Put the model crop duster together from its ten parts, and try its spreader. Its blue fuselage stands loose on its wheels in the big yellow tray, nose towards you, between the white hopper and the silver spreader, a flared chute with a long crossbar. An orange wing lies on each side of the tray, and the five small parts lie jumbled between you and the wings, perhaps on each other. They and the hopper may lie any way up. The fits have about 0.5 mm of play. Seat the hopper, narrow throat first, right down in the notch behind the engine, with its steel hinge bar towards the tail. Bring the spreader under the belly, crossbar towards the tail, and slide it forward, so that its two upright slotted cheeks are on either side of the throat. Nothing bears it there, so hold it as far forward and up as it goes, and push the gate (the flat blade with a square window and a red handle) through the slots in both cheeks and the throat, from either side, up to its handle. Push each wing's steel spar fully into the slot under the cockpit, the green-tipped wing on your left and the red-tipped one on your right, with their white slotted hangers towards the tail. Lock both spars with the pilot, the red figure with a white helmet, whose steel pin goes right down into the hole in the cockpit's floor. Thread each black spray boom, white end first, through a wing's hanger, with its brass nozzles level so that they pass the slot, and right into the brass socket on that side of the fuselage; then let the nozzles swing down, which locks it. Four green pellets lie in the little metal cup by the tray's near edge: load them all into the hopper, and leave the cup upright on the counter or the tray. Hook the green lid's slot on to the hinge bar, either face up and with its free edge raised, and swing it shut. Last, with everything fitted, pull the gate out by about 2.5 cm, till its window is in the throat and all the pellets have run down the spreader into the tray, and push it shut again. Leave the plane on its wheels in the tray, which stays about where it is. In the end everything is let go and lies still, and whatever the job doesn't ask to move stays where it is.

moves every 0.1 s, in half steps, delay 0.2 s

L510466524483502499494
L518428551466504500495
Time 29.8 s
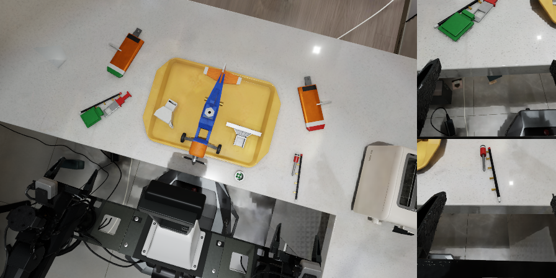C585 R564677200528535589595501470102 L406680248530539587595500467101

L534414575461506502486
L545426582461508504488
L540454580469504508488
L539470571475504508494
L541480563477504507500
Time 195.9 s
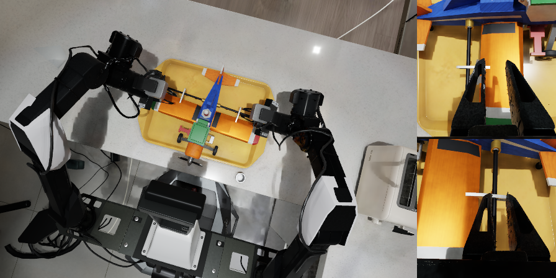C585 R527682285427558535533485593013 L478671288569569481467507406018

L510540438495500512500
L508522458497502505500
L504524473499502504500
L503530482
L502532480497500503500
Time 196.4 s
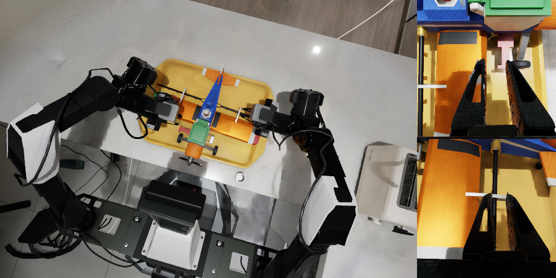C585 R527682285427558535533485593013 L480679278564574480467503406018

L501526483
L502520487499500503500
L501518489
L501516491
L501516491499500503500
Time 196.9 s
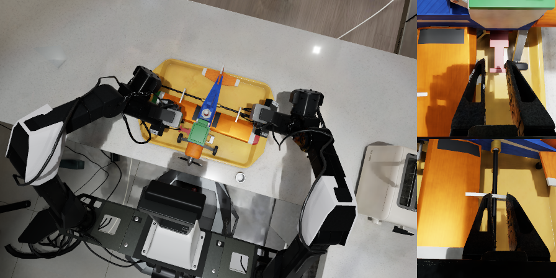C585 R527682285427558535533485593013 L481685275562575479467501406018

L501514491
L503514491
L501510491
L500506494
hold
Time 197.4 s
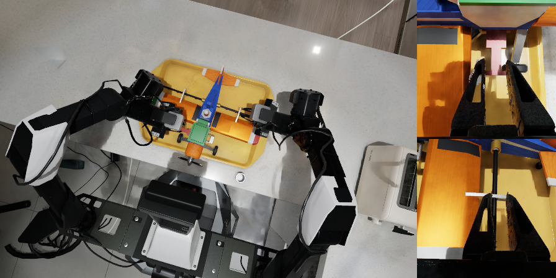C585 R527682285427558535533485593013 L481688273562576479467500406018

hold
hold
L505512496501500502500
L507518496
L506520494499502503500
L505520494
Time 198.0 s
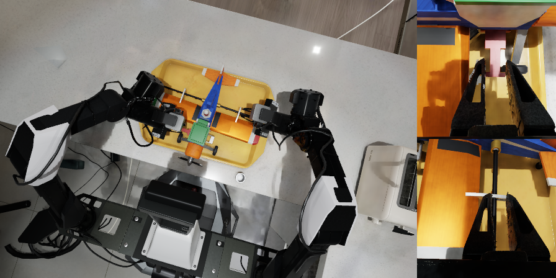C585 R527682285427558535533485593013 L482690273561576479467501406018

L503514497
L505512496
L507514496
L507518496
L505514496
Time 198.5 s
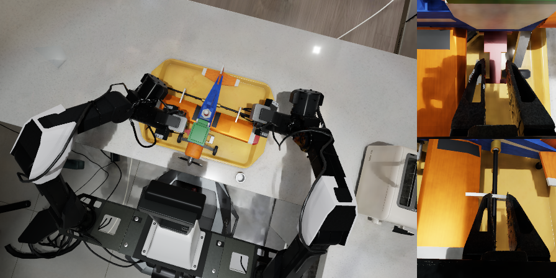C585 R527682285427558535533485593013 L483692272561577479466501406018

L503508497498500501495
L501504497498500501495
L501502497500500500495
L499502498500500500495
L499502498500500500495
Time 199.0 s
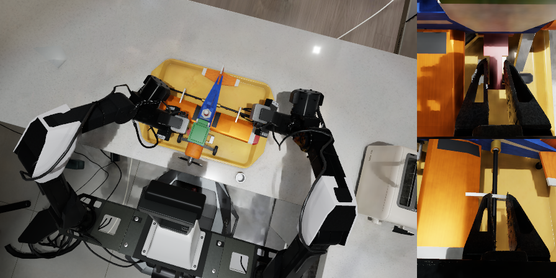C585 R527682285427558535533485593013 L484694272561577478466500406014

L500500500500500500495
L500500500500500500495
L500500500500500500495
L500500500500500500509
hold
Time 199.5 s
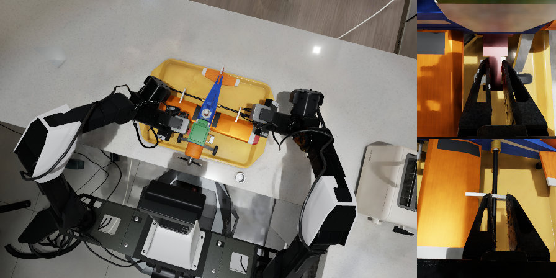C585 R527682285427558535533485593013 L484694272560577478466500406011

hold
hold
R534500521501506516500 L496496501
R568500541503512535500 L491494505
R595508556502518539500 L482494508
R595512554501516537500 L472496511
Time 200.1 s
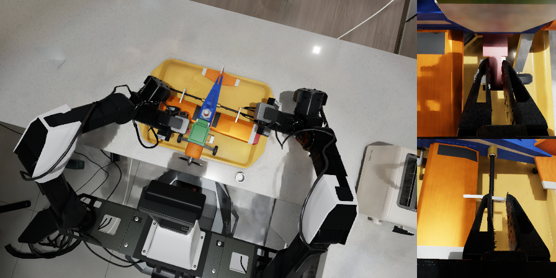C585 R534679290419544539539489592013 L483694272560577478466500406011

R592512553501514537500 L469496514
R594514552502514539500 L470498512
R560518531501508523500 L482498508
R523524507 L490498503
R498512501 L494498502
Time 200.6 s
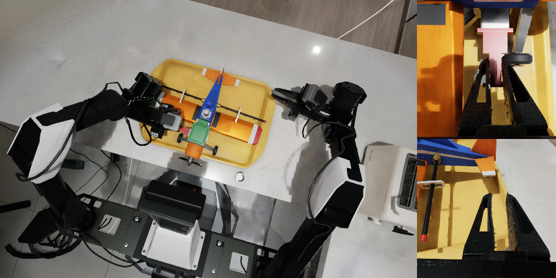C585 R553678301415520549549499587013 L478694274560577478466500406011

R496502499 L496498501
R496500499 L496498501
R496500499
R496500499
hold
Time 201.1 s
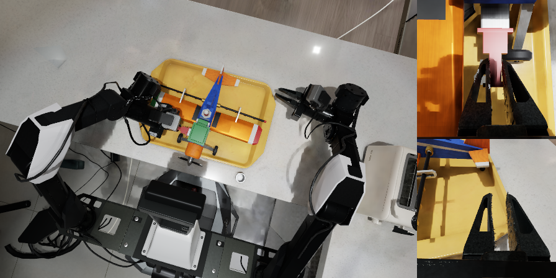C585 R553680301415520548549500587013 L477694274560577478466500406011

hold
hold
hold
hold
hold
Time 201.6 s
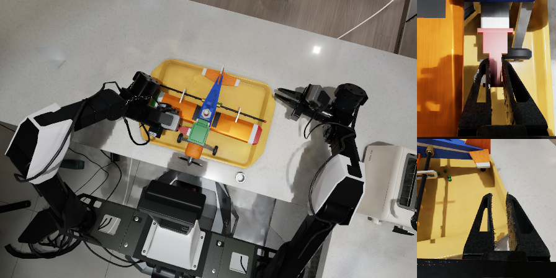C585 R553680301415520548549500587013 L477694274560577478466500406011

hold
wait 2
L504500499
L510498497
L519500494
L525502492
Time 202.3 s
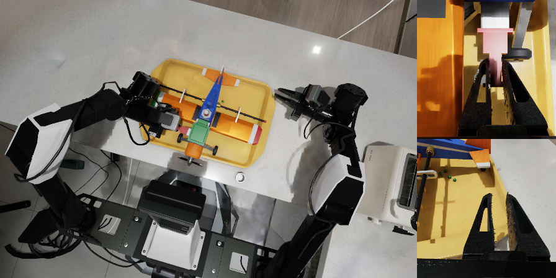C585 R553680301415520548549500587013 L477694274560577478466500406011

L527500492
L519502494
L517500495
L519500494
L523500493
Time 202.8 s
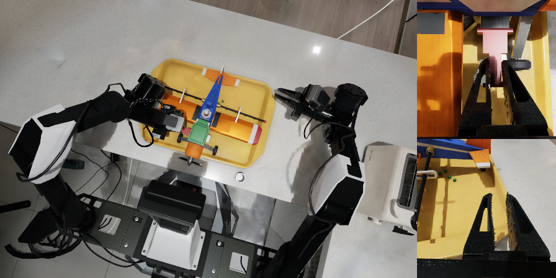C585 R553680301415520548549500587013 L480694273560577479467499406011

L523500493
L519500494
L513500496
L508500498
L508500498
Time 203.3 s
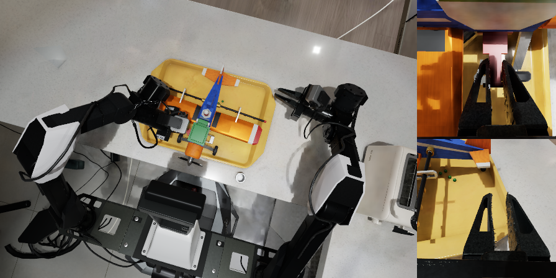C585 R553680301415520548549500587013 L483694272559578479467500406011

L508500498
L508500498
L506500498
L504500499
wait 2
L502500499500500500514
L503498501500500500509
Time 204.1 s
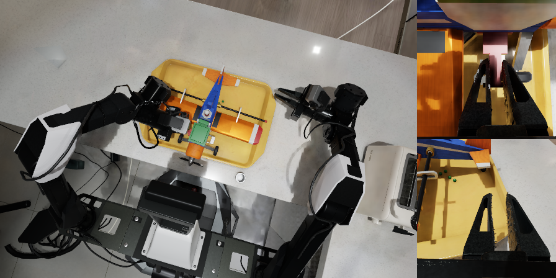C585 R553680301415520548549500587013 L484694272560577478466499406011

L497502503
L497502503
L496502501
L496502501
L494484500
L492466501
L478440511
